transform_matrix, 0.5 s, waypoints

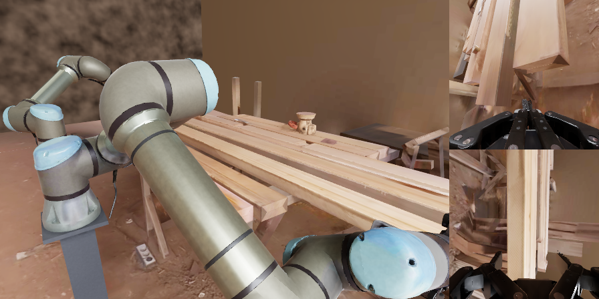R 557 -1026 110, 92 -2 -39, 40 4 92, 88. L 662 815 -5, 63 -39 -67, -75 -10 -65, 1. Camera -16 -1124 463, 52 78 -34, 83 -56 0
right matrix: 0.007 0.396 0.918 0.557 0.999 0.039 -0.025 -1.026 -0.045 0.918 -0.395 0.110; gripper: 0.088
left matrix: -0.189 -0.750 0.634 0.662 -0.915 -0.099 -0.390 0.815 0.355 -0.654 -0.668 -0.005; gripper: 0.001

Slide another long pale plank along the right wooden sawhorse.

right matrix: 0.007 0.393 0.919 0.548 0.999 0.042 -0.025 -1.024 -0.049 0.918 -0.393 0.129; gripper: 0.087
left matrix: -0.189 -0.749 0.635 0.673 -0.915 -0.099 -0.390 0.841 0.355 -0.655 -0.667 0.010; gripper: 0.000
